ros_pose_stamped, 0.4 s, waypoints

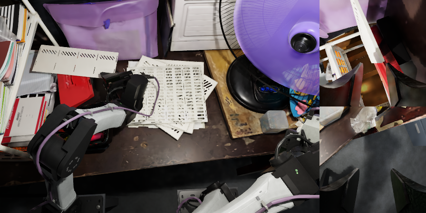R 101 -470 194, 35 -65 -68, -54 -73 42, 54. L 447 122 95, 84 45 -32, -37 2 -93, 38. Camera 29 -64 821, 37 -2 -93, -5 -100 0
right_pose: {position: {x: 0.1009, y: -0.4703, z: 0.1938}, orientation: {x: 0.892, y: -0.211, z: 0.266, w: 0.299}}
right_gripper: {position: 0.0543}
left_pose: {position: {x: 0.4468, y: 0.1220, z: 0.0946}, orientation: {x: -0.653, y: 0.482, z: -0.251, w: 0.527}}
left_gripper: {position: 0.0383}

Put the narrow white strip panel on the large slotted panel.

right_pose: {position: {x: 0.1011, y: -0.4703, z: 0.1938}, orientation: {x: 0.892, y: -0.211, z: 0.266, w: 0.299}}
right_gripper: {position: 0.0546}
left_pose: {position: {x: 0.4730, y: 0.1248, z: 0.0820}, orientation: {x: -0.644, y: 0.494, z: -0.253, w: 0.525}}
left_gripper: {position: 0.0209}
